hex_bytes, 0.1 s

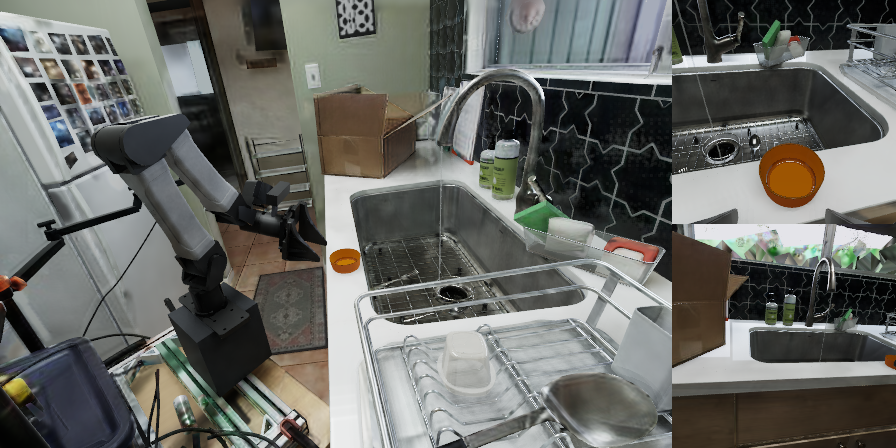R -93 400 694, 95 25 -19, -19 -2 -98, 74. Camera 687, -6 43 90, 99 13 0

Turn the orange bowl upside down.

7EB8078077FD7FC7F0018
